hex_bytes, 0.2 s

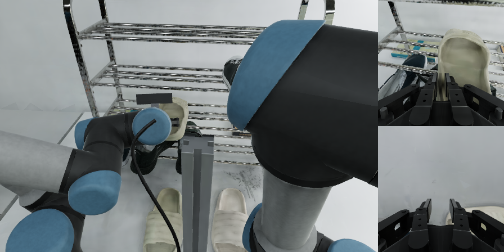R 417 509 551, -1 100 -1, -12 -1 -99, 30. L -97 436 653, -8 53 84, 100 1 9, 11. Camera 693, 0 57 82, 100 0 0

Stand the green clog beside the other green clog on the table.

800800800800800800A607E57EE7D6800800800FEF
